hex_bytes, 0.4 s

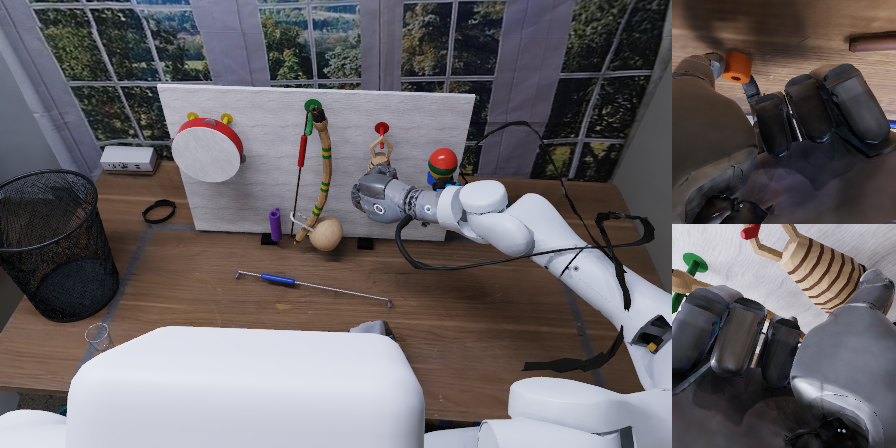R 93 684 792, 7 25 97, 100 3 -8, 80, tips -57 -123 227, -53 -218 227, -17 -149 123, 4 -150 118, 19 -160 112. L 126 937 571, 43 86 28, -50 -2 86, 19, tips -66 146 222, -67 176 223, -34 144 125, -13 145 122, 3 153 114. Camera 954, 0 71 71, 100 0 0

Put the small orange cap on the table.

80080080080080080021380080080080080080080080080080080080080080080080E80780F80A80E7FC8CD7BE7828257D5861814800800800800800800800800800
